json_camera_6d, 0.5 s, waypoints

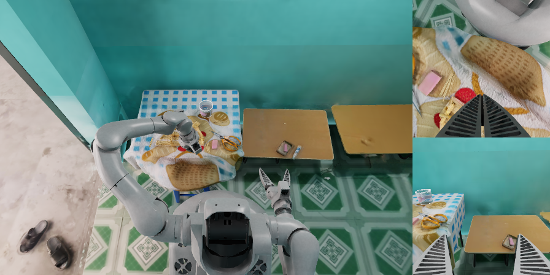R 333 164 1242, 4 -62 78, 100 3 -2, 119. L -67 69 1369, 11 41 90, -82 55 -15, 0. Camera 1502, -2 -51 -86
{"right": {"position": [0.333, 0.164, 1.242], "rotation": [0.013, -0.781, -0.625, 0.999, 0.033, -0.021], "gripper": 0.119}, "left": {"position": [-0.067, 0.069, 1.369], "rotation": [0.562, 0.724, -0.400, -0.820, 0.551, -0.153], "gripper": 0.000}}

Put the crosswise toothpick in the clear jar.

{"right": {"position": [0.333, 0.164, 1.242], "rotation": [0.013, -0.781, -0.625, 0.999, 0.033, -0.021], "gripper": 0.119}, "left": {"position": [-0.044, -0.050, 1.376], "rotation": [0.910, 0.271, -0.314, -0.350, 0.909, -0.229], "gripper": 0.000}}
